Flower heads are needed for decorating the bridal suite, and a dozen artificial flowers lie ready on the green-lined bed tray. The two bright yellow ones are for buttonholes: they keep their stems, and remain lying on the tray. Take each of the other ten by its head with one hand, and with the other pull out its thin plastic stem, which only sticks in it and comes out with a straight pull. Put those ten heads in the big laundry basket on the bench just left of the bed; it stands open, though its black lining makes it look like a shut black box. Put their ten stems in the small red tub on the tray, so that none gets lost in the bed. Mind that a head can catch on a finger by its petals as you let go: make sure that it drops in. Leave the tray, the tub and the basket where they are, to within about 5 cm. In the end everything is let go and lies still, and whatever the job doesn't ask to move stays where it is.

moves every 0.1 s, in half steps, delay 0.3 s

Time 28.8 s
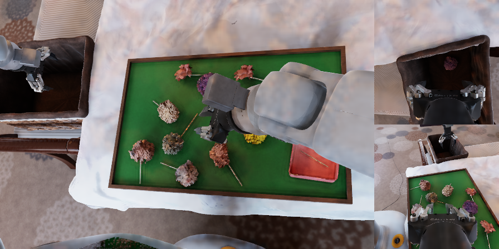C566 R456664305439576521531499595033e562556245 L326709374490597521479519404094e362565309

hold
L512500496497504500500e503496500
L547500484494512499500e510484498
L598496472490526497500e523466494
L648490457489540495500e535450490
L678482436487550495500e540438484
L694474410485560496500e545430478
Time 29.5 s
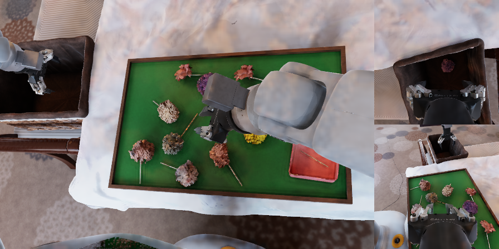C566 R456664306439576521532499595033e562556245 L331709370491598518473515405094e364562308

L698464392486570498500e550424470
L691456372486576498500e552422463
L672450359489578498500e550422457
L645448351491580501500e549426451
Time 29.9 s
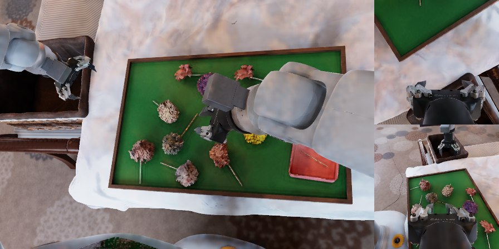C566 R456664306439576521532499595033e562556245 L365705355498599510438507422094e372550304

L617452347492576503500e545434449
L588458357494570502500e540442450
L560466377494558502500e533454457
L535474407497544502500e525466466
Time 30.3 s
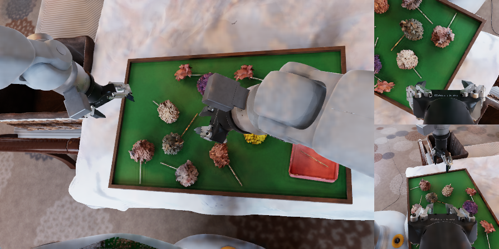C566 R456664306439576521532499595033e562556245 L393697331501600504408502461094e380537297

L520484445498526501500e515480477
L508492477498510501500e508492490
L505498497
L504498502
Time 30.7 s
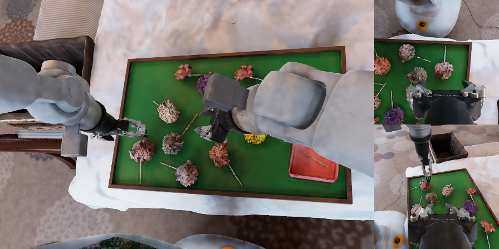C566 R456664306439576521532499595033e562556245 L406690305499600499400499504094e387527288

L502498503
L502500503
L502500503
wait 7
L499522498500504500490
L497546500502508499490
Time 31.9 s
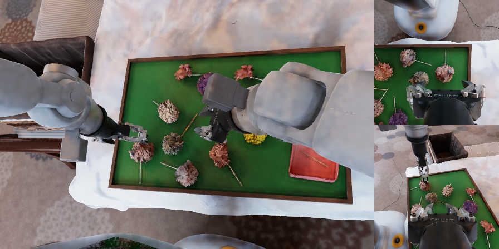C566 R456664306439576521532499595033e562556245 L407689304499600499400499507094e388527288

L497558495500508500493e463558555
L495560493500506500500e453562555
L504558495
L498558494
